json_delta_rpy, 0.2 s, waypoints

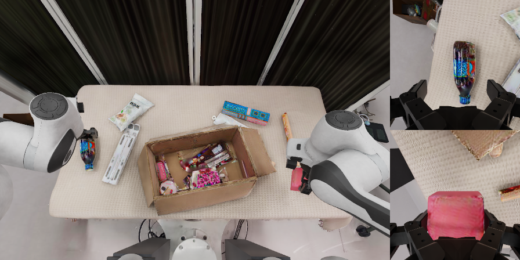R 328 -349 130, -23 -14 -96, 93 -32 -17, 70. L 444 460 167, 11 35 -93, 25 -92 -31, 85. Camera 190 28 862, 40 1 -92, 2 -100 0

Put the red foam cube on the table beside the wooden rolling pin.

{"right": {"position": {"x": -4.5, "y": -23.9, "z": -25.0}, "rotation": {"roll": 0.0, "pitch": -0.3, "yaw": 0.0}, "grip": 0.35}, "left": {"position": {"x": 0.0, "y": 0.0, "z": -0.1}}}
